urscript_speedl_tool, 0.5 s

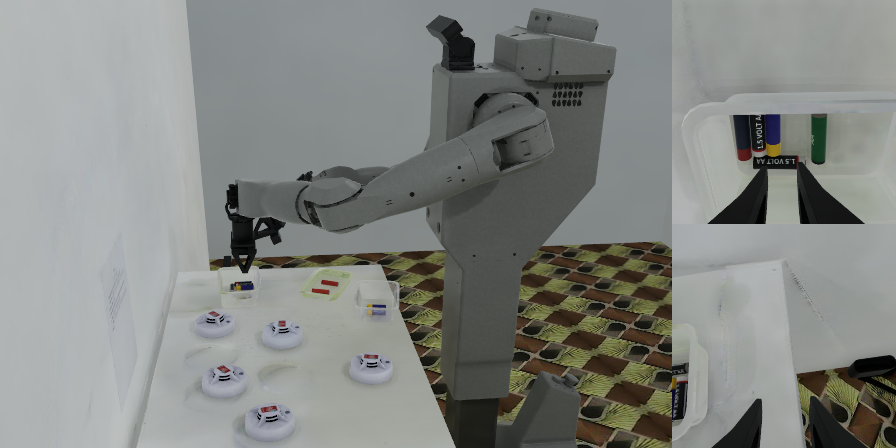R -234 768 2016, -74 68 -5, 2 9 100, 29. L -253 810 1863, 0 100 1, 13 1 -99, 18. Base. Camera 884, 0 34 94, 100 0 0

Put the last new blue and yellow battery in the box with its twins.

speedl(in_tool([0.000, 0.000, 0.000, 0.00, 0.00, 0.00]), a=5) # right
rq_move(169) # right
speedl(in_tool([-0.003, -0.003, 0.016, 0.00, 0.00, 0.00]), a=5) # left
rq_move(204) # left
set_base([0.000, 0.000, 0.000])
